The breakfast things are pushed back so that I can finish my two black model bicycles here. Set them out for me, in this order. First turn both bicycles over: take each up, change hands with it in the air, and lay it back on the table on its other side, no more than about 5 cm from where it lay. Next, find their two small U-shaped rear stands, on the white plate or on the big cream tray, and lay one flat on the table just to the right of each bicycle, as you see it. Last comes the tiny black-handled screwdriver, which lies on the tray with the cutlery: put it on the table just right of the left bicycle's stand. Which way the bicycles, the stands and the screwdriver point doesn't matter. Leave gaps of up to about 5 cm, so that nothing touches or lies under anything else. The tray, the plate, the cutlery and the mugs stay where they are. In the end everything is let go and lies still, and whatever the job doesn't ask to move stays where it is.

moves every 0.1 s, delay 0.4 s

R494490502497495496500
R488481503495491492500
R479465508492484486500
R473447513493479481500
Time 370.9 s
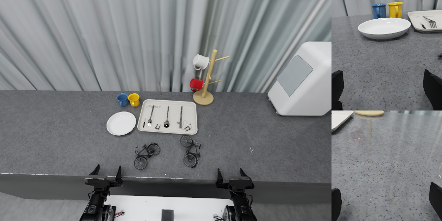C549 R577694320507529595599491495100 L428690321501519598599511497100

R465440520493474479500
R461441524493472479500
R457446527493471479500
R454451529495470479500
R450457530496469479500
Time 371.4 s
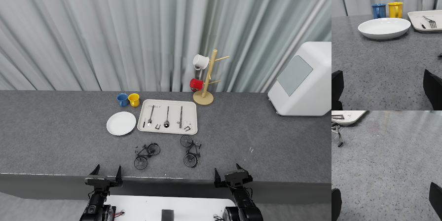C549 R571688322494541591596478516100 L428690321501519598599511497100

R445461530497467480500
R440467529498467482480
R437471527499466483480
R433477524500466484474
R430481520500466485483
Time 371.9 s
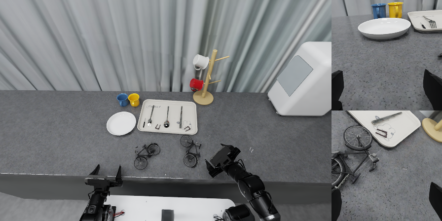C549 R553672333473559576570457557100 L428690321501519598599511497100

R426485514501465487476
R425489510502465488483
R423494503502464489475
R423497498503463490483
R424500490503463491476
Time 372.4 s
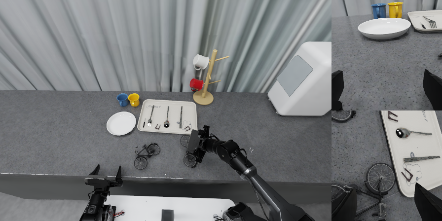C549 R527669347459573554522451584061 L428690321501519598599511497100

R425501484504463492483
R431501478504465494488
R437500475503467496500
R451494474503472499500
R461488474502477500500
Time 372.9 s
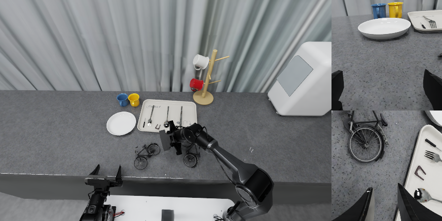C549 R495679352453584529470454583021 L428690321501519598599511497100

R479476480502485503500
R492466485502492504500
R500460488502496506500
R502458490502497506500
R503458490502498506500
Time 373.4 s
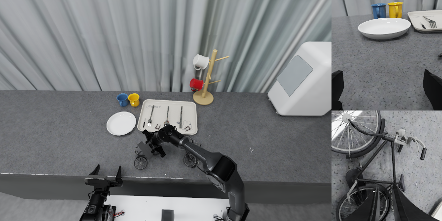C549 R471694347455589510435460565014 L428690321501519598599511497100

R503458490501498506500
R503461492501498506500
R502469494502499505500
R501482497
R501494499
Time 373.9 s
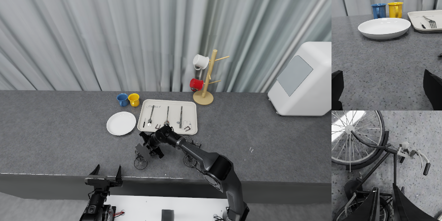C549 R470693345455589509433460562014 L428690321501519598599511497100

hold
hold
hold
hold
hold
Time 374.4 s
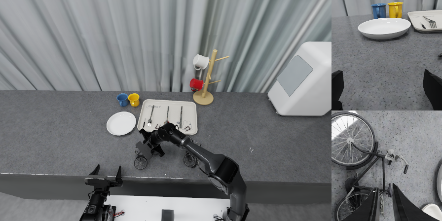C549 R470684344450586510434455560014 L428690321501519598599511497100

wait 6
R495508502499500499500
R491517503
R486525504
R483530505499499499500
R484526504
R486521502
R488513502
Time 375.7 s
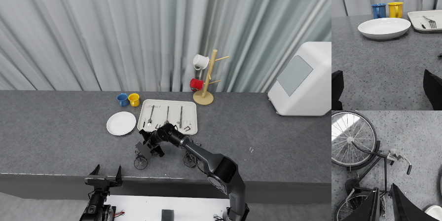C549 R469687344451587509434456561014 L428690321501519598599511497100

R489508501
R492505500
R494501500
R496498500
R496497500
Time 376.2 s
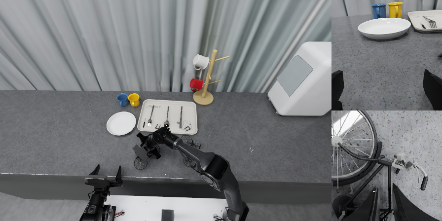C549 R465697345452588508433458561014 L428690321501519598599511497100

R497497500
R497497500500500501486
R497498499500500501486
hold
hold
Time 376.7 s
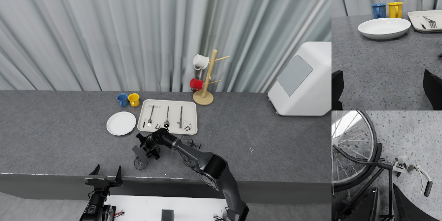C549 R464699346452588508433458561014 L428690321501519598599511497100

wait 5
R500490500
R499481500
R501469497495503502497
R503460494490507504497
R504464490482512507497
R505467486475517509497
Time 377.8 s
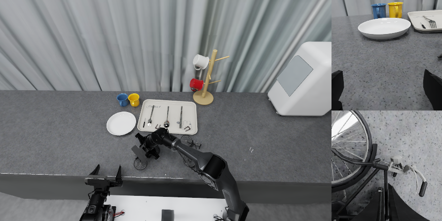C549 R463697345452587508433457560003 L428690321501519598599511497100

R505470486471519511497
R505472486470520512497
R504471485468520512497
R504472485467519511497
R503469487466519511497 L495483501494497499500
